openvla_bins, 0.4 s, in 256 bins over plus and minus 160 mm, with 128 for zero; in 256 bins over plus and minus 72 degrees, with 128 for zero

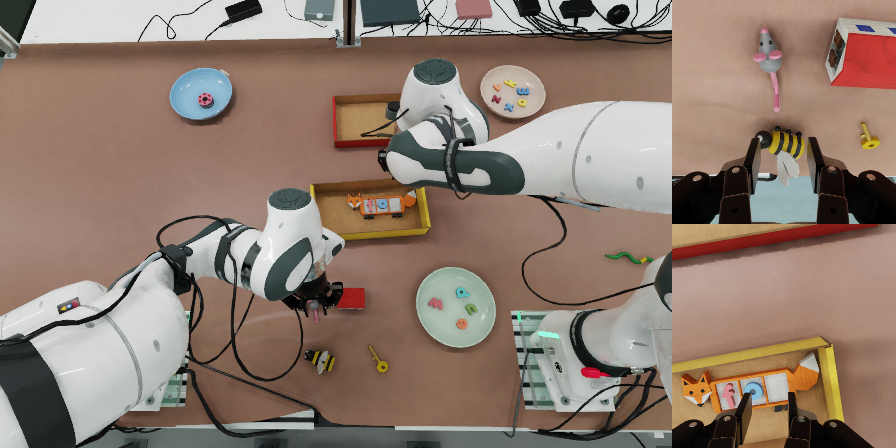R 168 -125 899, 1 34 94, 99 11 -6, 34. L -46 201 808, 8 69 72, 100 -9 -3, 40. Camera 938, -2 -33 -94

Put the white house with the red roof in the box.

194 79 144 129 142 166 100 152 118 129 140 149 177 219
